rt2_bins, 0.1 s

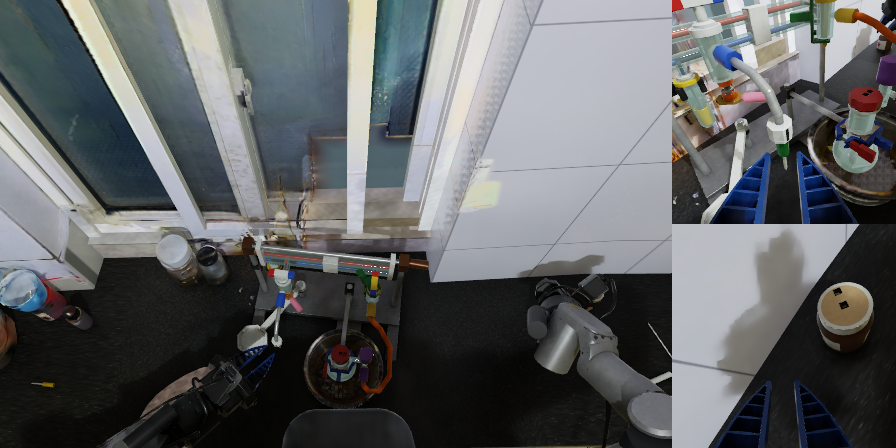R 472 -529 100, 58 -35 -74, -74 -60 -30, 18. L 318 139 182, 68 -69 -25, -72 -69 -7, 21. Camera 45 -24 1316, 45 1 -89, -1 -100 -2

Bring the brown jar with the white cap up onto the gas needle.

0 124 116 130 116 137 127 209 128 128 128 128 128 128 200
